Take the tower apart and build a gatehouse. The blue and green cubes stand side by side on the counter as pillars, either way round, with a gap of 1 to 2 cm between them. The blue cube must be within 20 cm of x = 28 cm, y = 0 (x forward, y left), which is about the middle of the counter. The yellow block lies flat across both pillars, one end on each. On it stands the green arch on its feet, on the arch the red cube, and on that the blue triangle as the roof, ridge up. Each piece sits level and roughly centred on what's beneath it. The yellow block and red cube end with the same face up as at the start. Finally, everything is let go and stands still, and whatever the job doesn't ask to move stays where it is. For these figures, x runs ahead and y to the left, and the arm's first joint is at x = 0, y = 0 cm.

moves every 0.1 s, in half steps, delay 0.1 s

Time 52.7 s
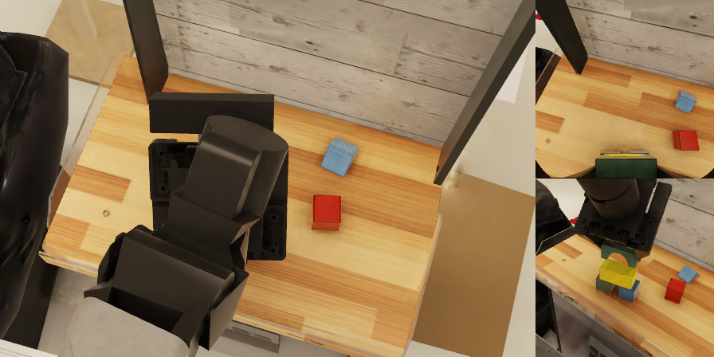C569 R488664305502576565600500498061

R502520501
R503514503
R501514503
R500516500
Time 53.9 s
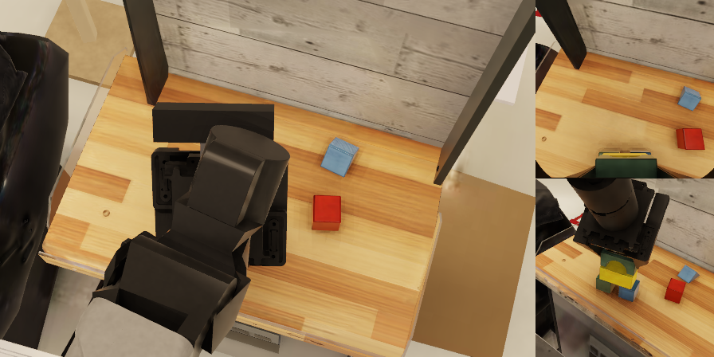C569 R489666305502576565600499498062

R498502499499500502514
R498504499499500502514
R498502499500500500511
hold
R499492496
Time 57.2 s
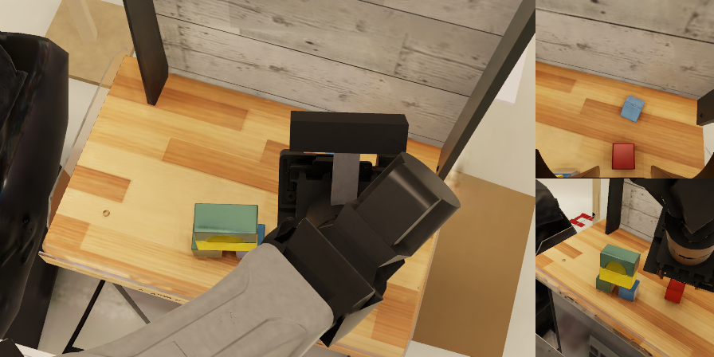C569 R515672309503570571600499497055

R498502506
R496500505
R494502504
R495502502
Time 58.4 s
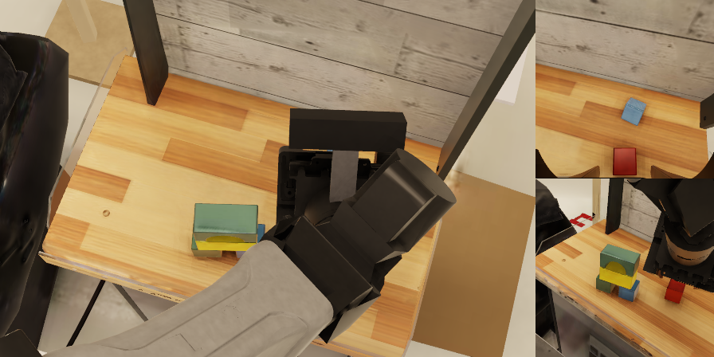C569 R514674310502570571600500496055

R503536516
R510522519501500496495
R514514520504500495495
R513506517504502495490
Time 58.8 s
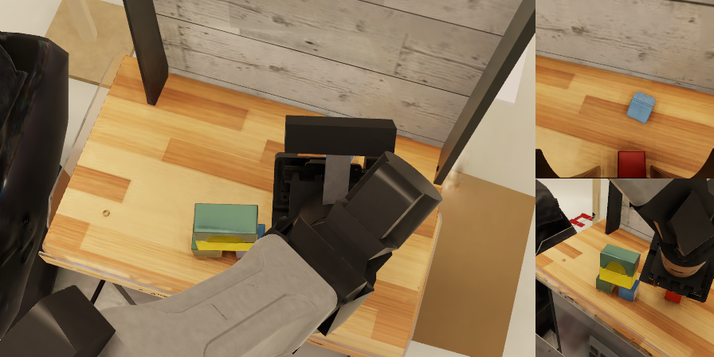C569 R513681312500572569600502497046

R512504513504502495490
R509500510504502495490
R507500505503500497490
R505498504501500498490
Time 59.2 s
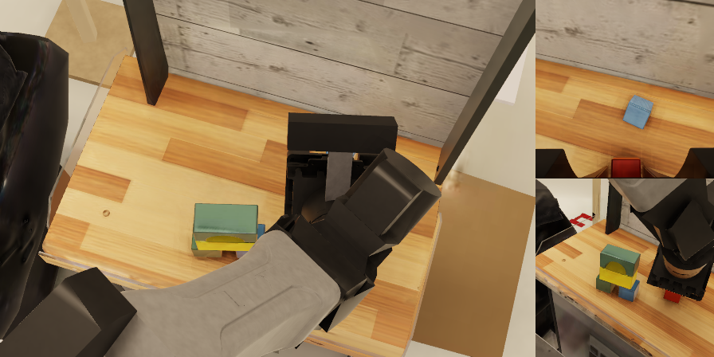C569 R514682313502571570600501496030

R505498504501500498490
R505498504501500498490
R503498503501500498495
R504498501501500498490
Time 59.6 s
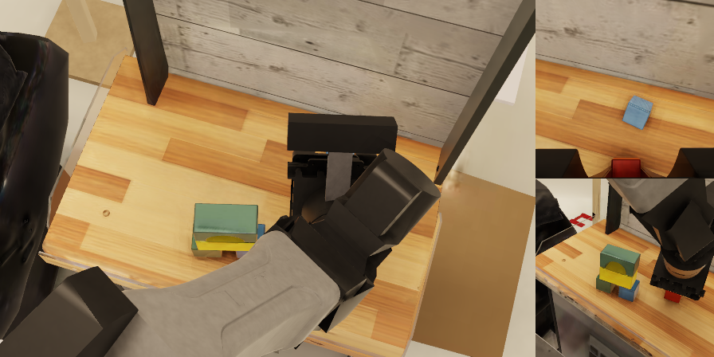C569 R514682313502571571600501496026

R504498501501500498495
R504498501501500498495
R502486501500500500495
R502476501500500500505
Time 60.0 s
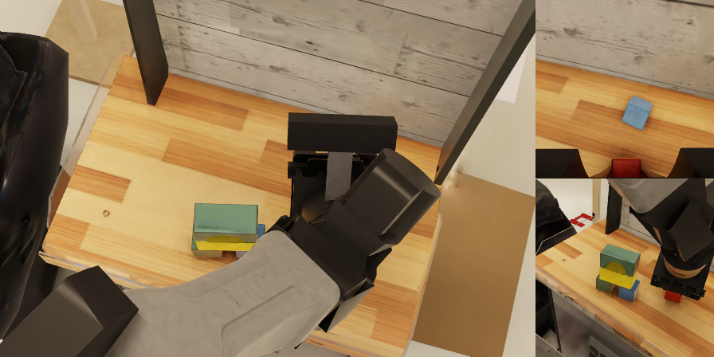C569 R514682313502571571600500496026

R501456496
R503438492
R502444494
R499464496
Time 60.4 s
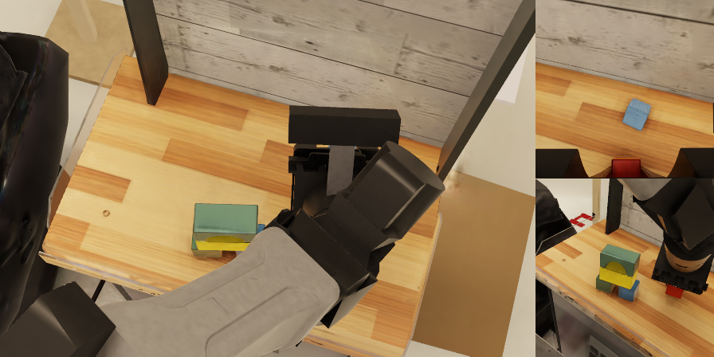C569 R514676314503570571600499496026

R494486492
R493494489
R496492492
R499490496
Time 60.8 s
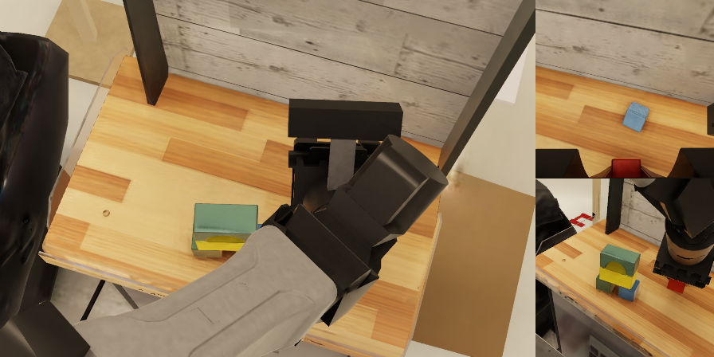C569 R514675313502571570600501496026

R501488498
R504488501
R503488503
R503494503
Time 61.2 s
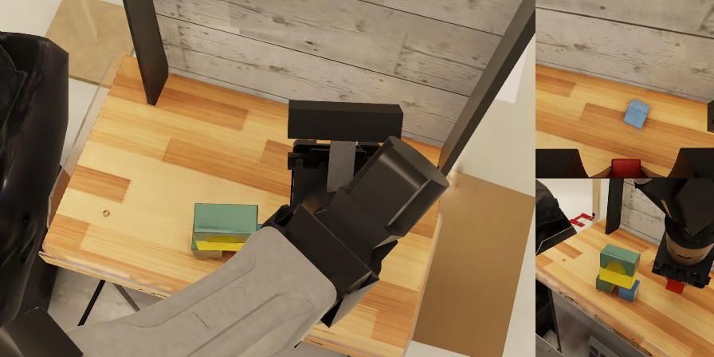C569 R514674312502571570600500496026

hold
hold
hold
hold
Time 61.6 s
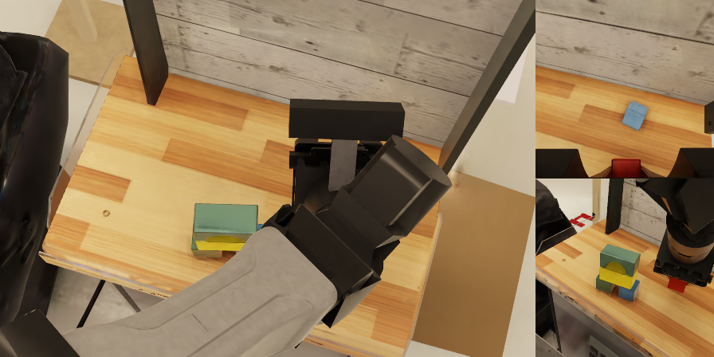C569 R514674312502571570600500497026

hold
hold
R490482499
R482462496
R457426489
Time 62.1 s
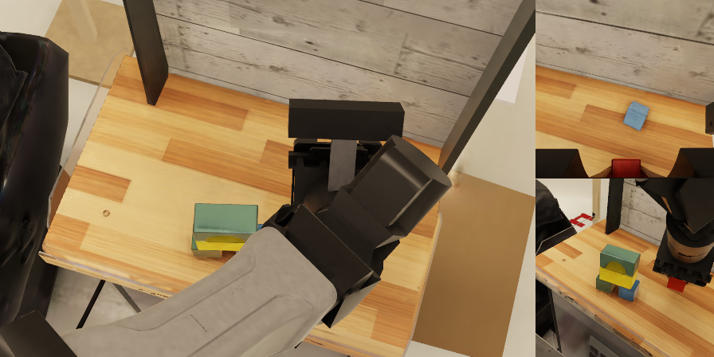C569 R513672312502571571600500497026

R437398481
R408396471497500501500
R391412459492502506500
R402472454486506510500
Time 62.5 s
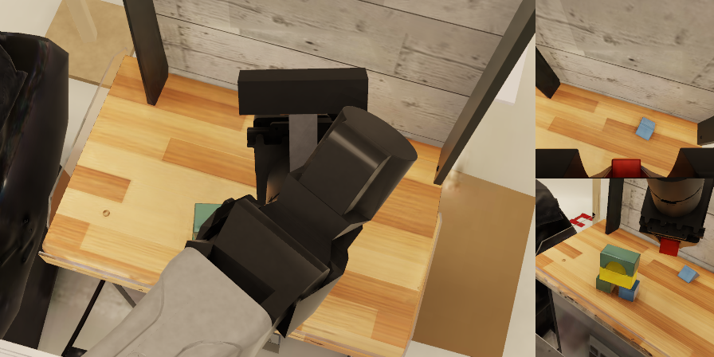C569 R502651312503565576600494502026

R424518456483510513500
R451548459481514512500
R464558464481514510500
R472548473485512507500
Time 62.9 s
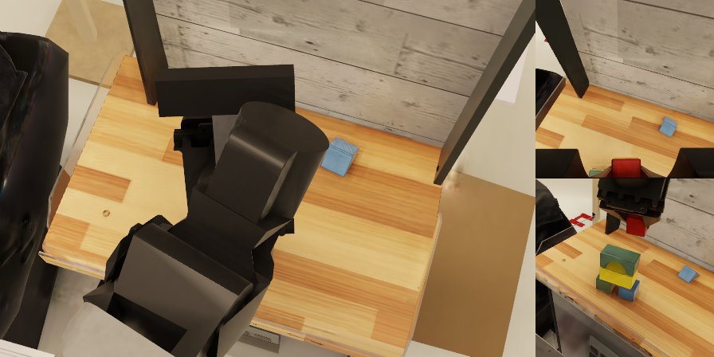C569 R492651308500567574600498502026

R480536480490510505500
R488528485492508504500
R494532487493508502500
R497536490493506502500
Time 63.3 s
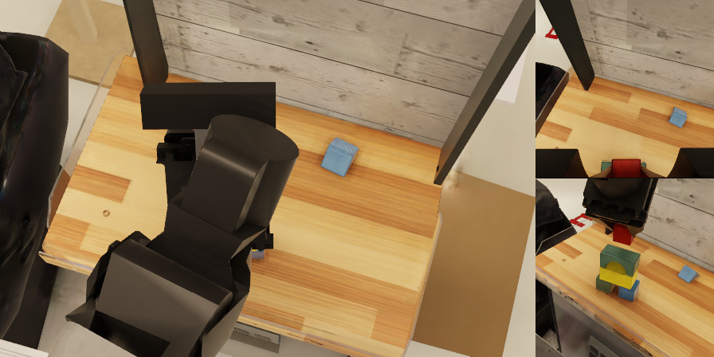C569 R489654306500569573600499500026

R499538491493506502500
R501534496496506501500
R504526499
R504520501
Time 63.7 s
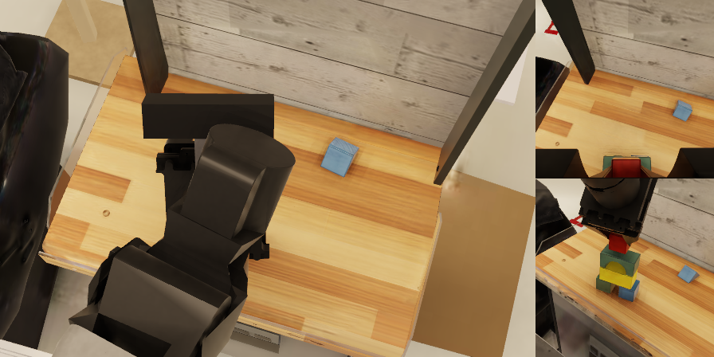C569 R488657305500570571600500500026

R504516501
R504514501
R504516501
R503516499
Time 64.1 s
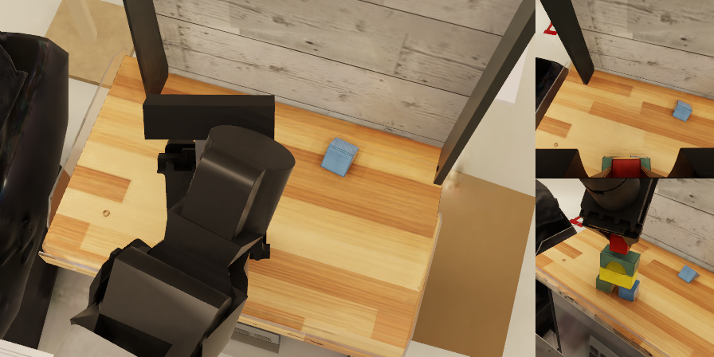C569 R489657305501570572600500499026

R503514499
R503508499
hold
hold
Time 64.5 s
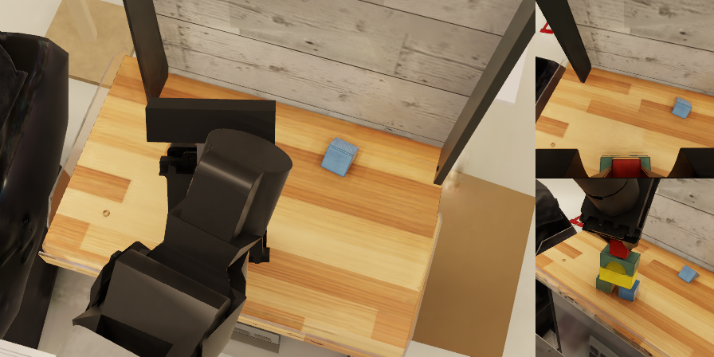C569 R489659305502570571600500497026

hold
hold
hold
R498504499500498500528
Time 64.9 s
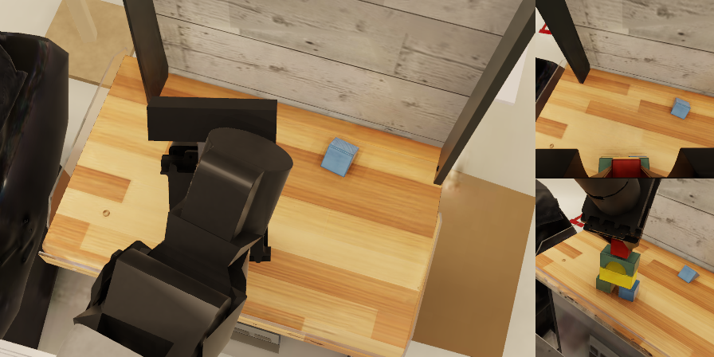C569 R489659305502570571600500497026

R498506499500498500528
R498506499500498500521
R498500499
R499490497
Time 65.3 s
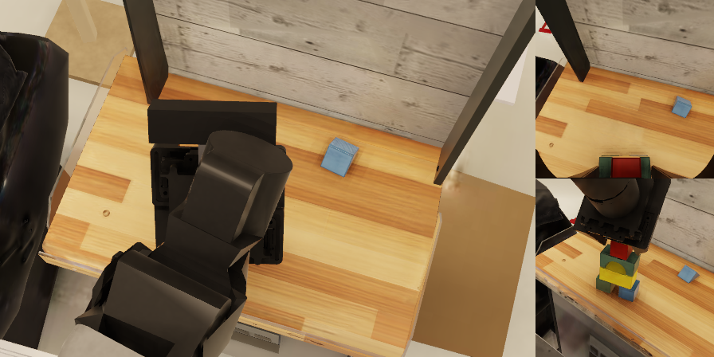C569 R489660305502571571600500497056

R499482496
R499470491
R498458487
R497444484
R498440482
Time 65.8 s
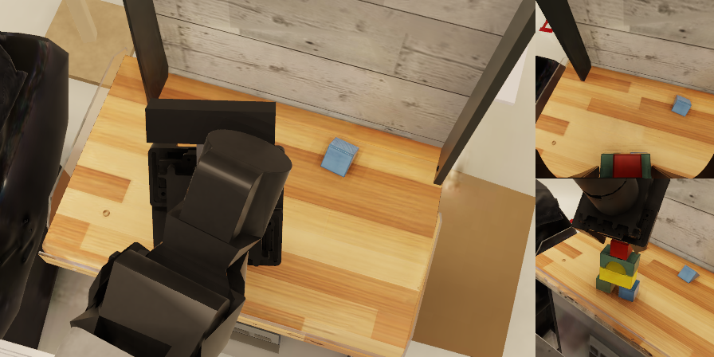C569 R489656304503571571600500497056

R513444492502502501500
R526452503502506501500
R548464521504508501500
R559472536504506501500
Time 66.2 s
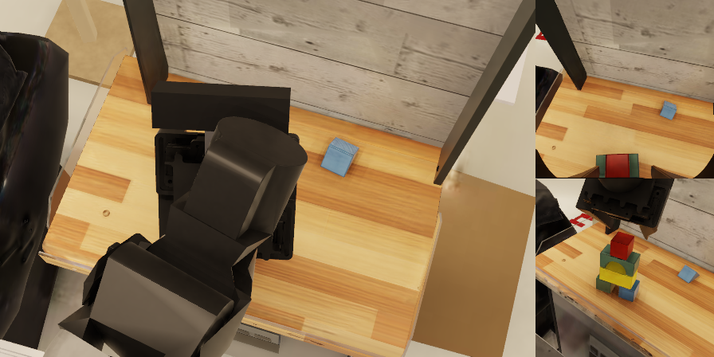C569 R493650305506570571600499492056

R552476538506504500500
R556480550510502497506
R562482558513502494506
R574490567513502494505
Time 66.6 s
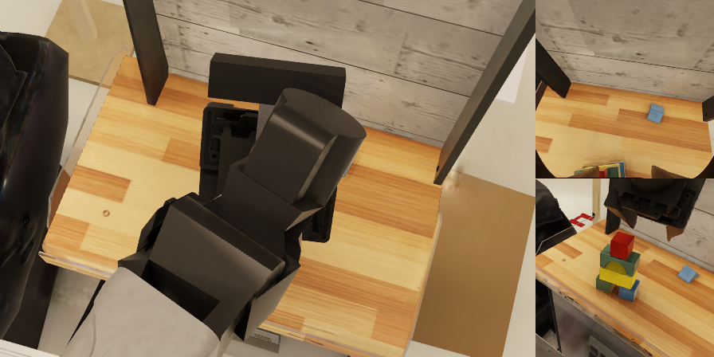C569 R501651310507571570599502487062

R561486556513502492500
R557496554516502491500
R555508554518502492500
R560528558515504493500
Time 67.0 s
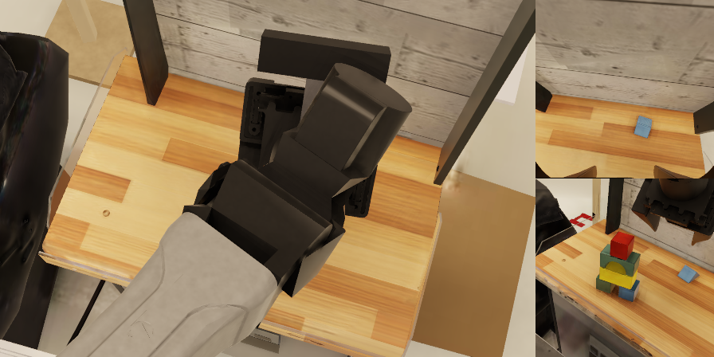C569 R509655317510570571599501485062

R548526545512504496500
R534536536510504495500
R526536528512506496500
R524540523512506496500
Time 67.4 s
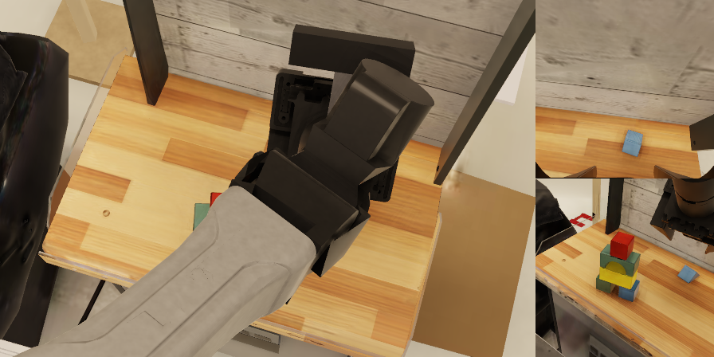C569 R515662322512567573599500483062

R520540520510506497500
R521526518508506496500
R522514521508506494500
R520504516508504494500
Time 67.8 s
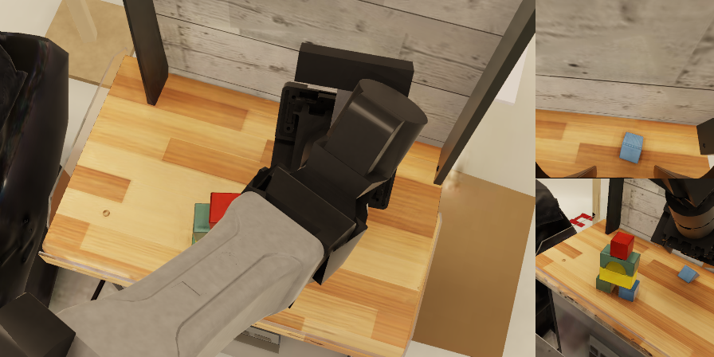C569 R516670324514566574598501481062

R515506512506504496500
R511510510
R509514510
R510516508
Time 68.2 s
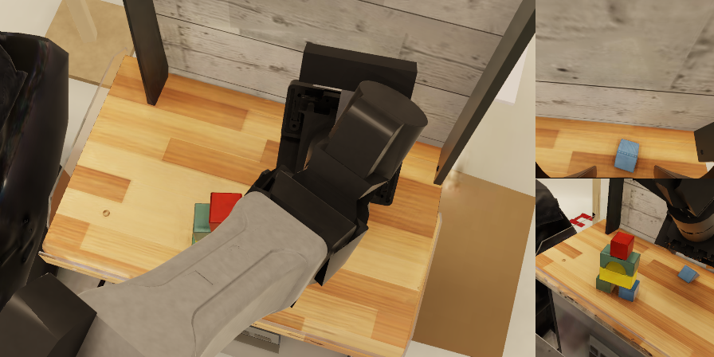C569 R517671326516564575598500480062

R508516507
R506512506
R504506506
R503502503
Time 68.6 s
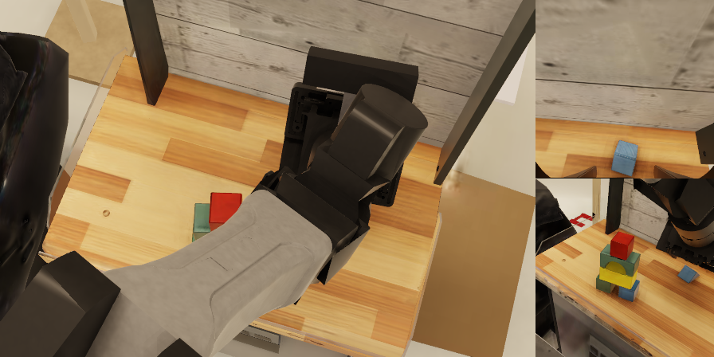C569 R518673326516564575598500479062

hold
hold
hold
hold
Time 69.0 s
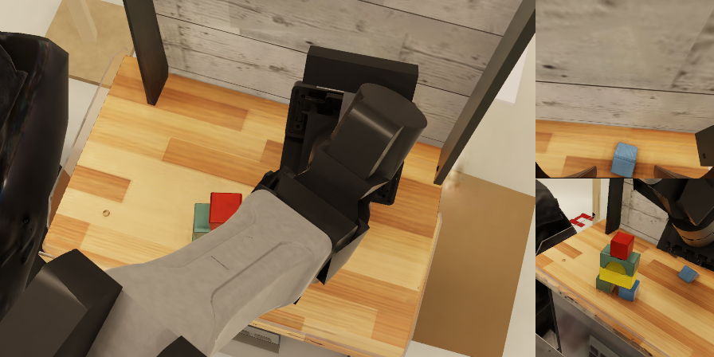C569 R518673327516564575598500479062

R502518507
R502532513
R503540516
R503538516
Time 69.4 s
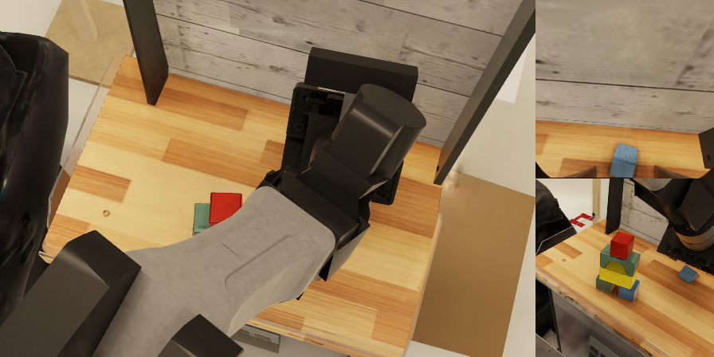C569 R518678327516565574598501479062

R507522517
R510512520506500496500
R509504516506500496500
R507500511
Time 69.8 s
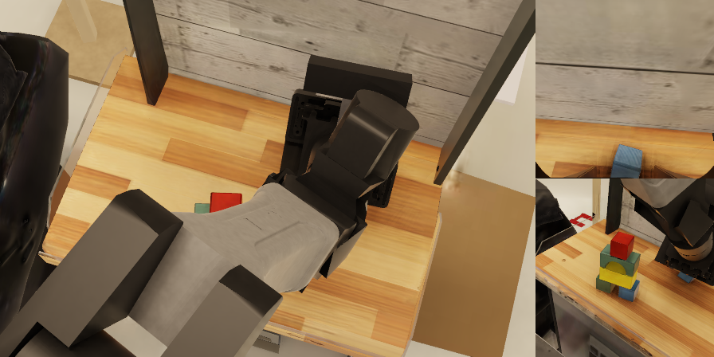C569 R518683329516565574598500479062

R504498508
R502498505
hold
hold
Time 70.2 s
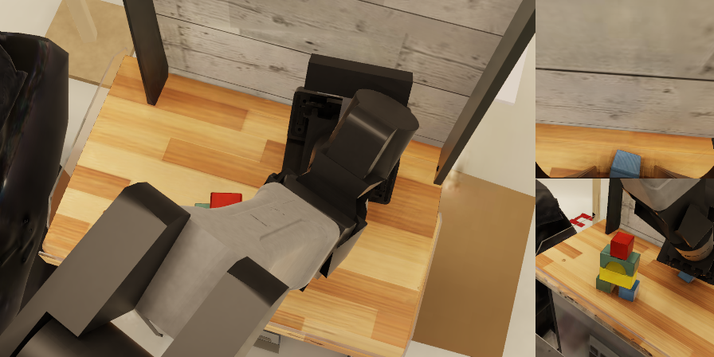C569 R519682330517564575598500479062

R500500500500500500495
R500500500500500500495
R500500500499500502490
R500500500499500502490
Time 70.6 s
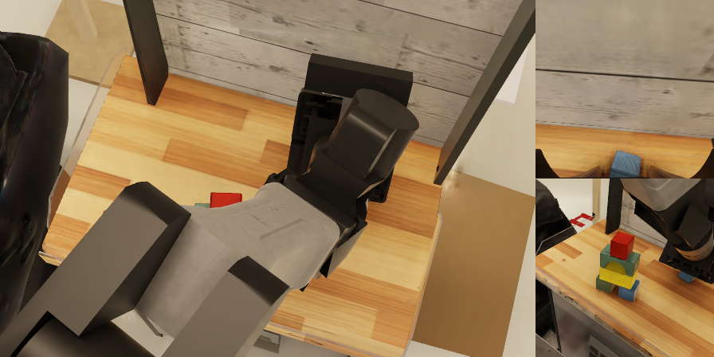C569 R519682330517564575598500479055

R500500500499500502490
R500500500500500500490
R500498500500500500490
R500498500500500500490
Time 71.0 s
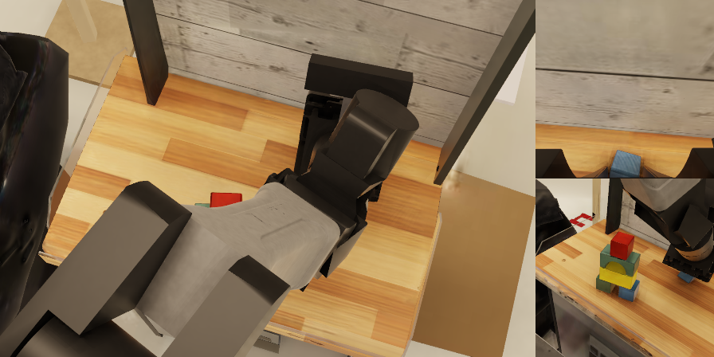C569 R519682330517564575598500479031

R500498500500500500490
R500498500500500500495
R500498500500500500490
R500498500500500500495
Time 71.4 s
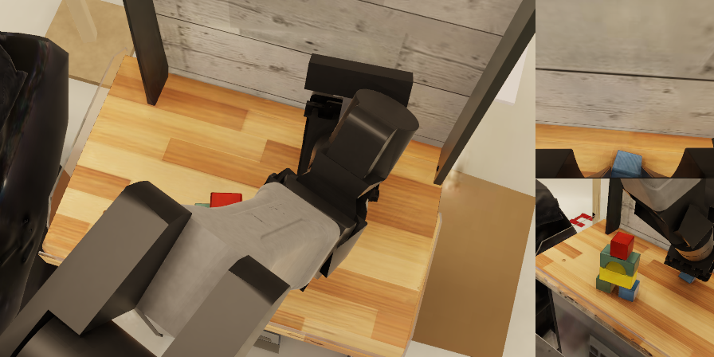C569 R519682330517564575598500479030

R500498500500500500495
R500488500500500500495
R500478500500500500505
R497458497
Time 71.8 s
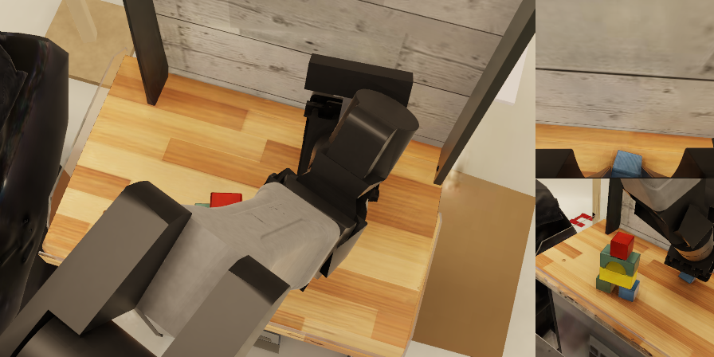C569 R519682330516564575598500479030

R496440494
R499444497
R502460501
R500484500
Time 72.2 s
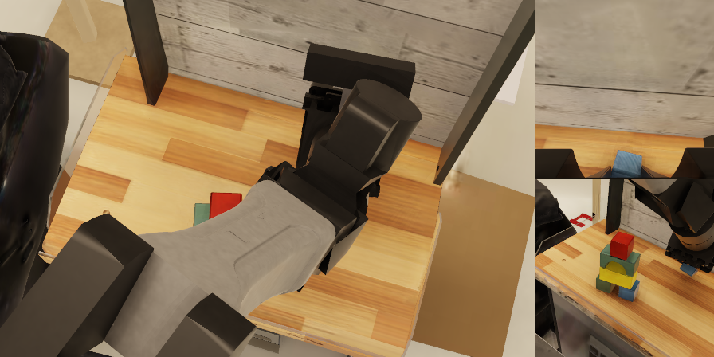C569 R519675330517563575598499479030

R499496497
R500492500
R503490503
R503488503
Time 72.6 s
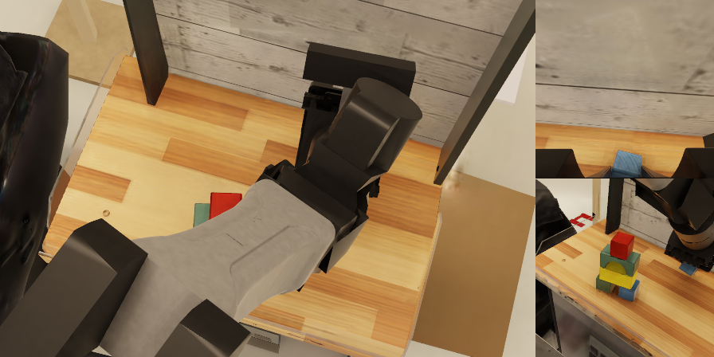C569 R518676329516565574598501479030

R504488506
R505488504
R503492503
R501496503
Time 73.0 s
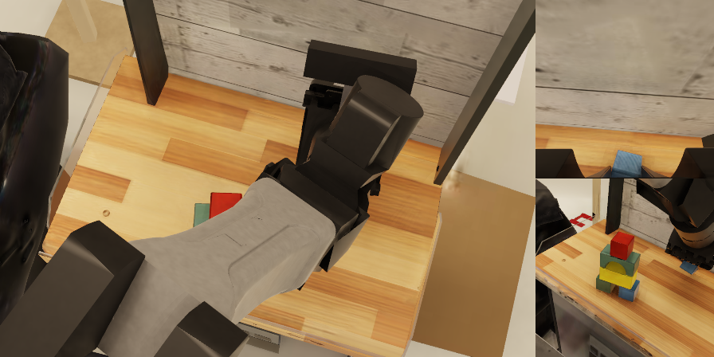C569 R518675329516564575598500479030

hold
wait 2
R485490488500490500500
R471482475500480500500
R442452454500470500500
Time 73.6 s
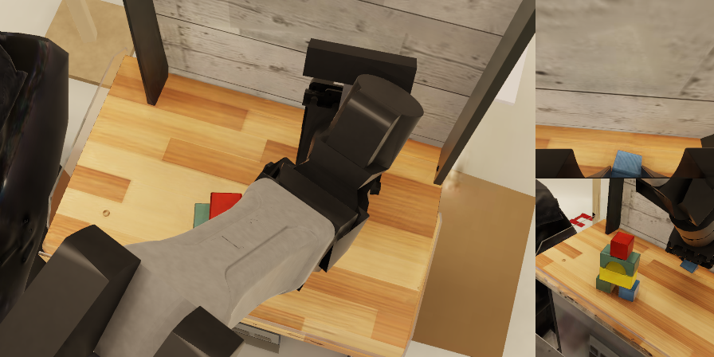C569 R517673329515564576598500481030

R419432435497464501500
R404424419492462504500
R398430410489460507500
R395436407484460509500
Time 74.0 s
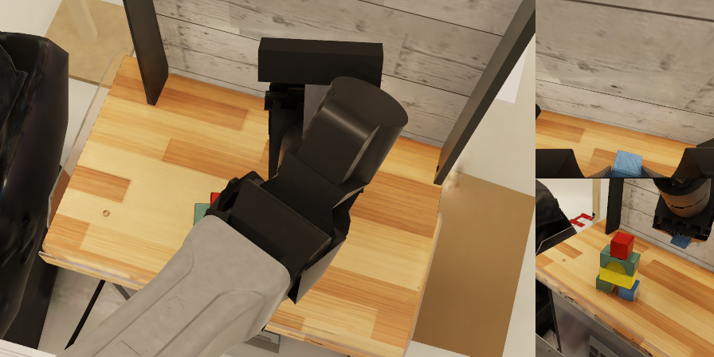C569 R507655321506559581600495496030

R394434409483460511500
R408470420483466511500
R424508434485470512500
R439542446483476513500
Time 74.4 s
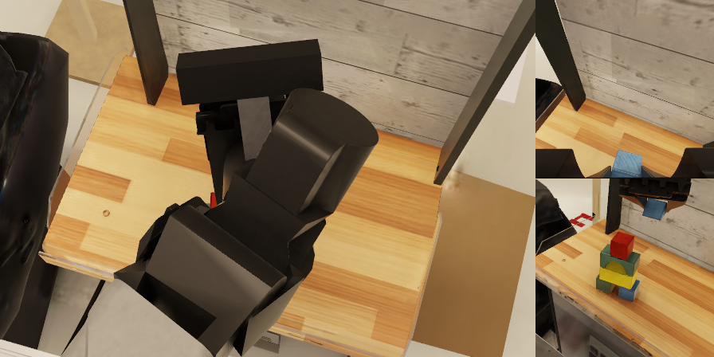C569 R496643311494559580599494512030

R450548456485480512500
R460542464488484509500
R469532474492486506500
R478532484494490506500
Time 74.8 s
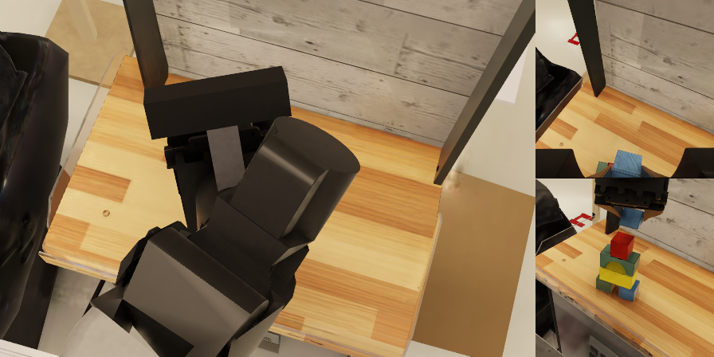C569 R491646306487563577598497519030

R485538488494492506500
R486542491494494506500
R490540492496494505500
R492530497
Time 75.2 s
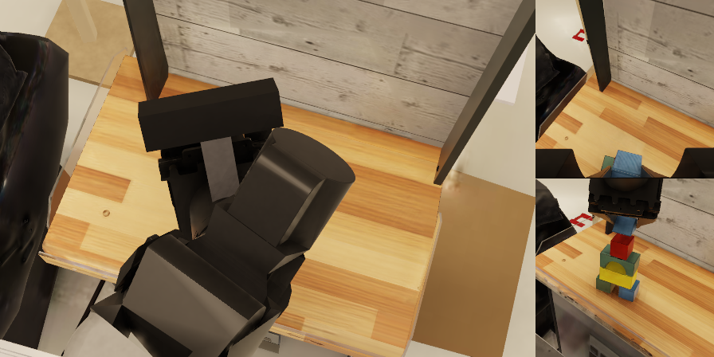C569 R489649305485564575598499520030

R496520501
R499514502
R499512502
R499512502
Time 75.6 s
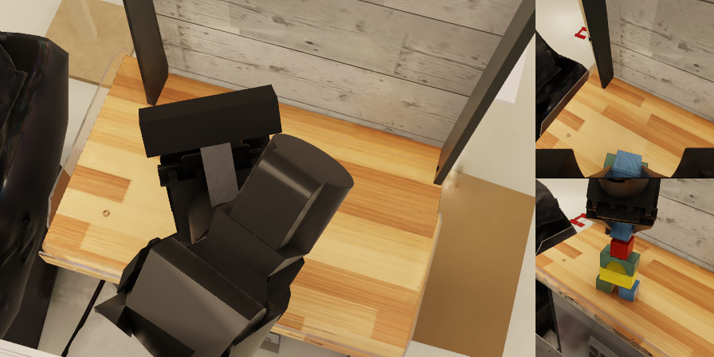C569 R489650305484564575598500521030

R499514502
R497512501
R497508501
R499504502
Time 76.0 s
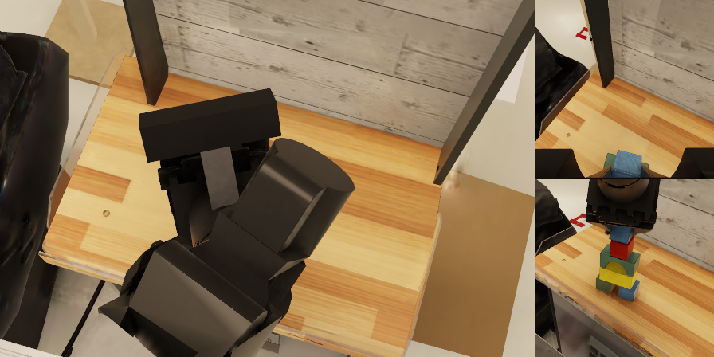C569 R489652305483564575598500522030

hold
hold
hold
hold
